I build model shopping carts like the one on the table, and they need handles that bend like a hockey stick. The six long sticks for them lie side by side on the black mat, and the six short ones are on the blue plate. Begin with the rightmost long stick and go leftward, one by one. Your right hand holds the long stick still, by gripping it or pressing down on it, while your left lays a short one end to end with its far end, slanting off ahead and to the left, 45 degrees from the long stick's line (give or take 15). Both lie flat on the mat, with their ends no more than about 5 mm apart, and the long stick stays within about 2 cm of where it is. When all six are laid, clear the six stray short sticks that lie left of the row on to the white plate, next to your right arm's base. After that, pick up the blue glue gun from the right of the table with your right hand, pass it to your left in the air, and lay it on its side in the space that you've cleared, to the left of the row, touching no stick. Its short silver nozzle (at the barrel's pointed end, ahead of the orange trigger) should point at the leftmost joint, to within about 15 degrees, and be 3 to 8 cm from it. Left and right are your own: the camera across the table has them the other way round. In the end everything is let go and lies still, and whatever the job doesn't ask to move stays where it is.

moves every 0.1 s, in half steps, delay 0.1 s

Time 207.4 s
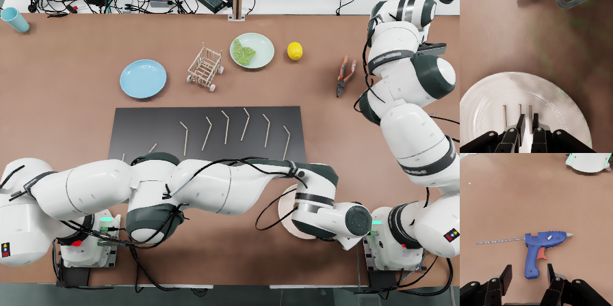C569 R674733404514573433402500479054e612651349 L576751283502599516485516402015e458656283

hold
hold
L496496500
L498496502
L494454502
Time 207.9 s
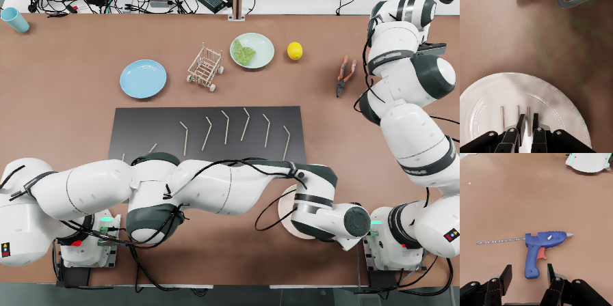C569 R674733404514573433402500479054e612651349 L576752283503599516487516402015e458656283

L492412504
L467402515500496502500
L437406525498492504500
L415428529496488506500
L395456532494486506500
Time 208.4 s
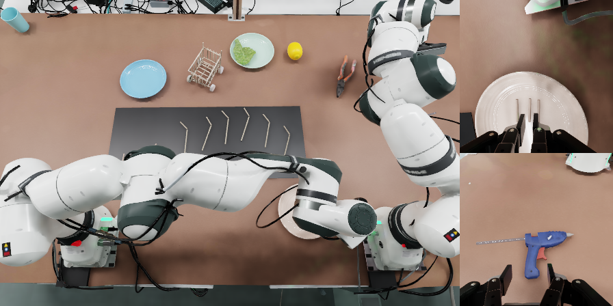C569 R674733404514573433402500479054e612651349 L575740285504598517489518402015e456647285

L387478530492484504500
L383490527492482502500
L379494525490480502500
L379492523490480502500
L383488521490480502500
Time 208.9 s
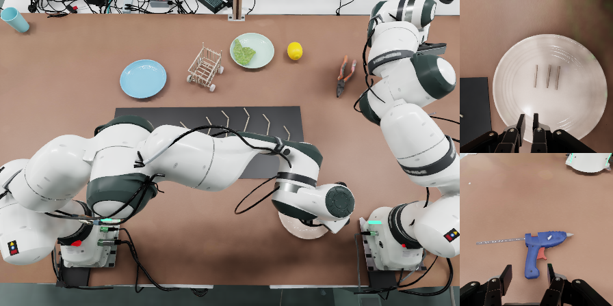C569 R674733404514573433402500479054e612651349 L560738294502598517500517401015e447628293

L385484523492480500500
L387482522492480500500
L391482522492480498500
L393482522492480498500
L395482522492480498500
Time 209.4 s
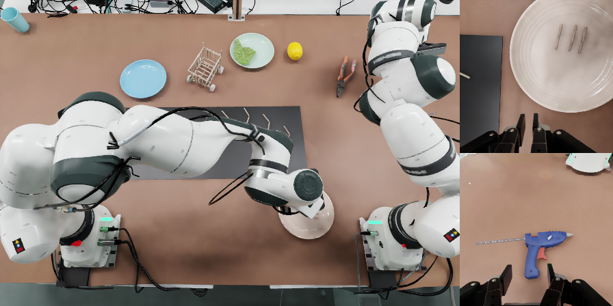C569 R674733404514573433402500479054e612651349 L542738301500599515512515402015e437615297

L397482522492480498500
L399482522492478498500
L399480524492478498500
L403480524492478498500
L405478526492480496500
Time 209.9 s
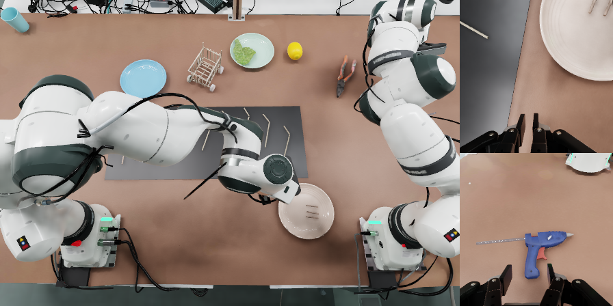C569 R674733404514573433402500479054e612651349 L524739308498599513524513404015e427606298

L405478526494480496500
L407478524494480496500
L407478524494478496505
L409478526496478496505
L413478525496480496505
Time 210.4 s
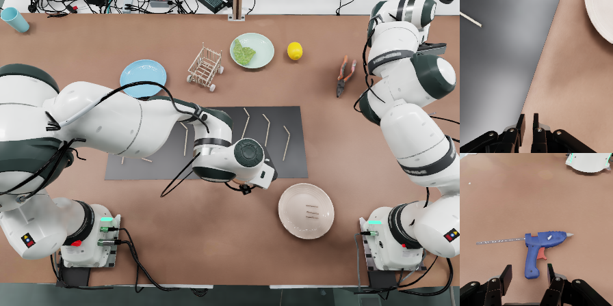C569 R674733404514573433402500479054e612651349 L507739315497599510536510407018e417599297

L413478527496480494500
L413478529496480494500
L413478531496482494500
L413478533496482496500
L413478535496484496500
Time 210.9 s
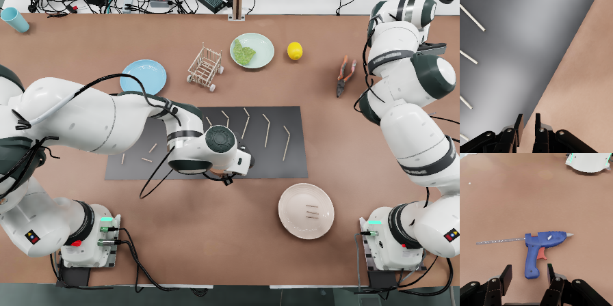C569 R674733404514573433402500479054e612651349 L490739321497600507550508414020e407593295

L417478535498486496500
L417478537498486494500
L415478539498486494500
L417478539498486494500
L416476541498486494500
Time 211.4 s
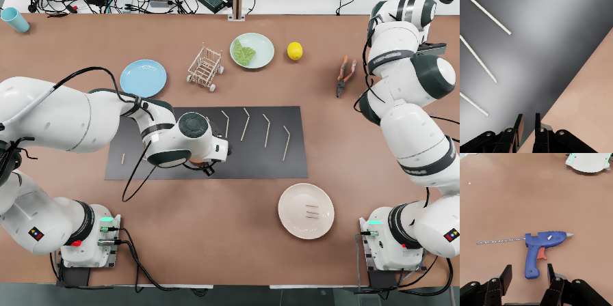C569 R674733404514573433402500479054e612651349 L473739328497600505560506420020e400590291

L418476541500484494500
L420478541500486494500
L420478541500486494500
L418478541500486494500
L420478541500486494500
